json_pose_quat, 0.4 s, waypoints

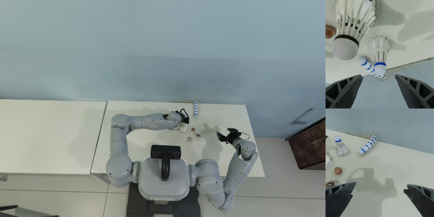R 362 -415 133, 76 28 -58, 36 -93 2, 79. L 488 -142 107, 57 -40 -71, 57 82 -1, 50. Camera -156 17 1245, 52 1 -85, 5 -100 2
{"right": {"position": [0.362, -0.415, 0.133], "rotation": [0.075, -0.873, -0.167, -0.451], "gripper": 0.079}, "left": {"position": [0.488, -0.142, 0.107], "rotation": [0.359, 0.277, 0.884, -0.116], "gripper": 0.050}}

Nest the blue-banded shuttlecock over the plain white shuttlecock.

{"left": {"position": [0.495, -0.142, 0.099], "rotation": [0.358, 0.279, 0.884, -0.117]}}
